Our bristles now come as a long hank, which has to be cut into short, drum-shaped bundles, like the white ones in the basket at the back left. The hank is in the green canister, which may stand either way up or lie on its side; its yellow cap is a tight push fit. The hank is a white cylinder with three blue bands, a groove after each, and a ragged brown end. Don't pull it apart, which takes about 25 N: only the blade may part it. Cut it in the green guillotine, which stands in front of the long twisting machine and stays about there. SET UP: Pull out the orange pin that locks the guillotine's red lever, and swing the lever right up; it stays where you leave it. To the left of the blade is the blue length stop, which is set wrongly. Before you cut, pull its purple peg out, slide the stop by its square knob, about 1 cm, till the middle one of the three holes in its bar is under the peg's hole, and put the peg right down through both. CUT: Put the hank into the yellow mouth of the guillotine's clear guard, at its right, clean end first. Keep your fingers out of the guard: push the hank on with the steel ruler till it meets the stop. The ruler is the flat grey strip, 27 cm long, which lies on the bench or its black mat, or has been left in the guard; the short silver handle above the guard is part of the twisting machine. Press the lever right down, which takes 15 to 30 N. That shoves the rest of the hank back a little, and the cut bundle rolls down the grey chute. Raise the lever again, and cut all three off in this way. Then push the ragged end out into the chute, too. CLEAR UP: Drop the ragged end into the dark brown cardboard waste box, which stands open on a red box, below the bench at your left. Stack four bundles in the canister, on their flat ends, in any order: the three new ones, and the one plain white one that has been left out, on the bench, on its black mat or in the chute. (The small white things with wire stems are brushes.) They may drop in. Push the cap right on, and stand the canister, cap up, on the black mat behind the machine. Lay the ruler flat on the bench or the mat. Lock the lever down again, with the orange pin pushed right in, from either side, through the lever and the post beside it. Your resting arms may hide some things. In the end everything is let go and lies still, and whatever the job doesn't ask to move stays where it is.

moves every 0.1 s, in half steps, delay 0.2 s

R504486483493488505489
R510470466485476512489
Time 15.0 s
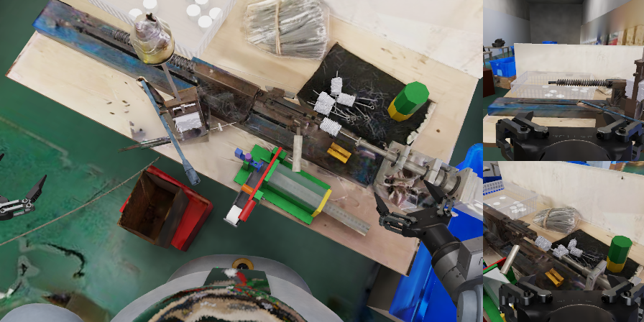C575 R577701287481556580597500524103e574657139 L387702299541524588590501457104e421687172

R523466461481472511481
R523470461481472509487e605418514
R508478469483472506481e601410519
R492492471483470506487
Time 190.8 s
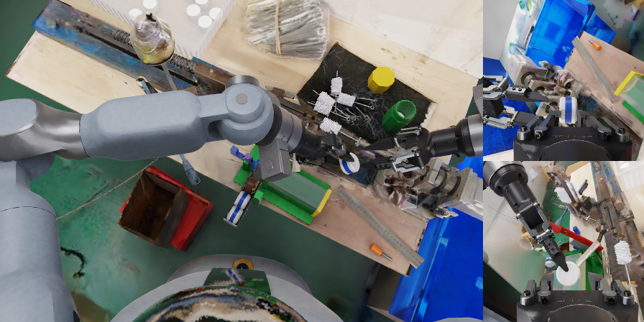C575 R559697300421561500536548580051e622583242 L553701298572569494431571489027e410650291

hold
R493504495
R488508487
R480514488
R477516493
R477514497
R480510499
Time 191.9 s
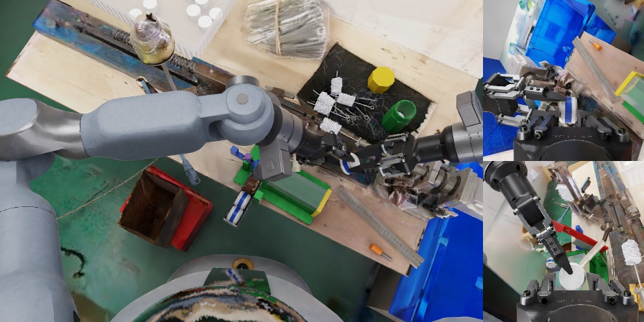C575 R554702298420560499536549579041e622584244 L553701298572569493431571489027e410650291

R498498500500500500490
R498498500500500500490
L498500500500500500516
L498500500500500500516
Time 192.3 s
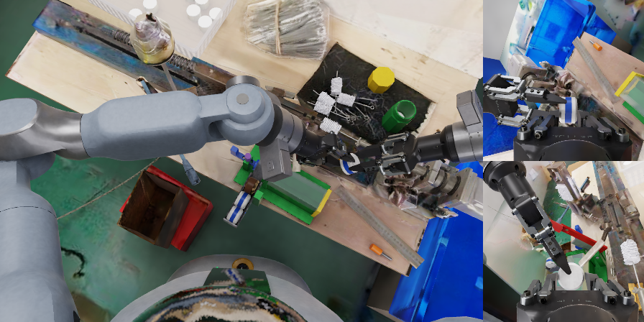C575 R554702298420560499536549580041e621584244 L553701298572569494431571489027e410650291

L500500500500500500513
hold
hold
hold
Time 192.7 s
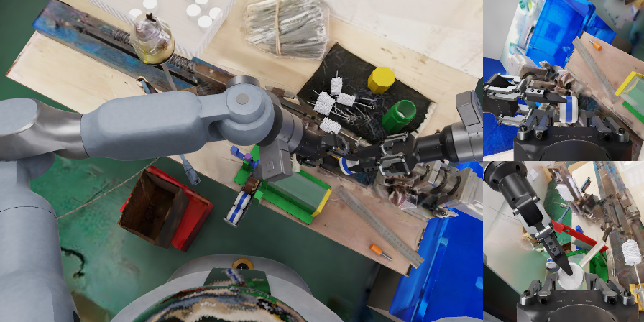C575 R554701298420560499536549580041e621584244 L553701298572569494431571489041e409649291

hold
L478478503
L456458504
L456454506
R521504521505502493490 L457472481507504507500
R540508545508502487490 L449486464510508517500
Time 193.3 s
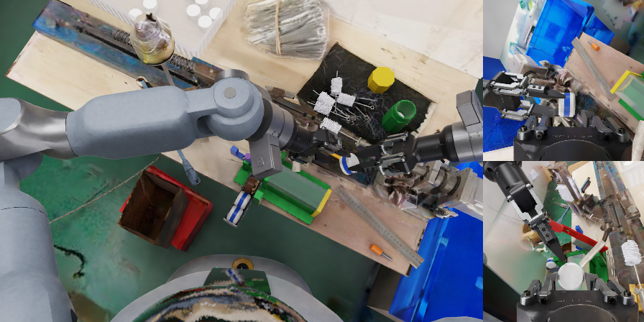C575 R554701298420560499536549580041e621584244 L546695299572569494431571488041e405646290

R549508554508502485490 L450488458511510519500
R550508556508500481490e493496511 L445496465510512517500e479488493
R551512554507498479490e492496515 L437506468508516515500e472494486
R545508553510496481490 L440508472506516513500
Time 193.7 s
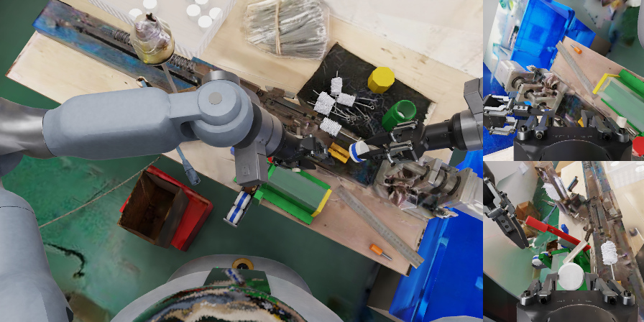C575 R563703307427568503542541581041e620583246 L536693293563578495422563498041e400641289

R547510552507494479490 L440514476506518513500
R549510554507494477490 L439520478508520515500
R547508554507494477490 L441524482506516515500
R549514550507494477490 L447532481506516515500
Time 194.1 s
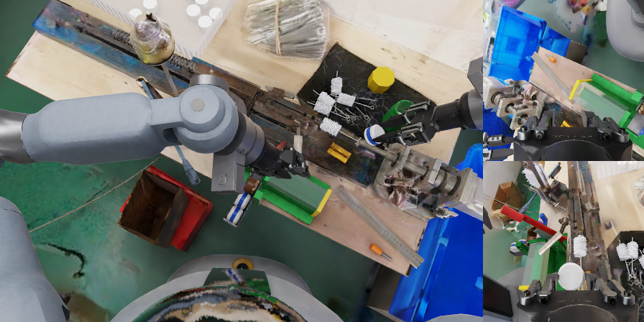C575 R572704318437578505544530585041e616581251 L523696288554584492417554511041e395639287

R551518550507494477490e482502529 L447544483508518517500e491508491
R546516544505494479490e485506524 L453542482508516517500e495510493
R546522542505494479490 L461548481506514515500
R548530542505492477490 L461556481508514517500
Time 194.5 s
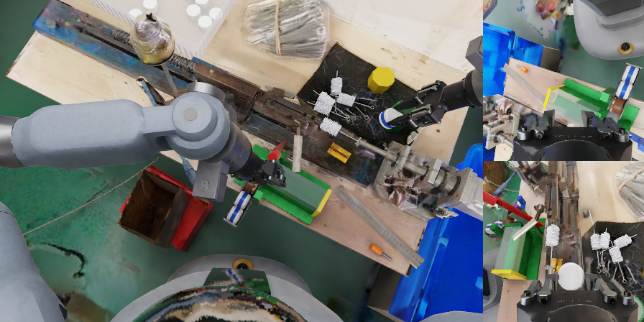C575 R581707327450586506544519588041e612580257 L513703286543590491413543524041e393638286

R543530537505492479490 L463556481506512517500
R542536531503494479490 L469556478506514517500
R544546527503494477490 L469562482509514519500
R543548523501492478490 L471562480507514519500
